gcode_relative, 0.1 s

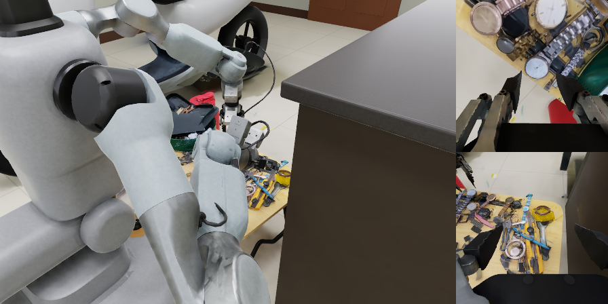R 423 -214 157, 81 12 -58, 13 -99 -2, 92. L 632 72 34, 11 8 -99, -58 82 0, 47. Camera -276 -670 752, 63 53 -56, 64 -77 0

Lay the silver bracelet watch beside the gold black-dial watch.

T2 G91 G1 X-1.4 Y-0.9 Z-5.1 A-0.2 B0.2 C0.2 S47.3
